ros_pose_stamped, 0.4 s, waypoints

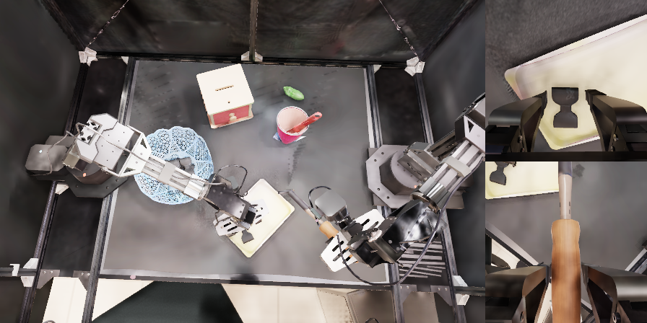R -220 -213 217, 15 6 -99, 65 -76 6, 29. L -165 14 17, -1 -1 -100, 44 -90 0, 46. Camera -298 9 964, 33 1 -94, 4 -100 0
right_pose: {position: {x: -0.2204, y: -0.2132, z: 0.2167}, orientation: {x: -0.934, y: -0.349, z: -0.080, w: 0.000}}
right_gripper: {position: 0.0292}
left_pose: {position: {x: -0.1649, y: 0.0142, z: 0.0173}, orientation: {x: 0.974, y: 0.228, z: -0.004, w: 0.002}}
left_gripper: {position: 0.0460}

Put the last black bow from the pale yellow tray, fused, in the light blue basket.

right_gripper: {position: 0.0000}
left_pose: {position: {x: -0.1643, y: 0.0146, z: 0.0196}, orientation: {x: 0.974, y: 0.227, z: -0.005, w: 0.001}}
left_gripper: {position: 0.0162}
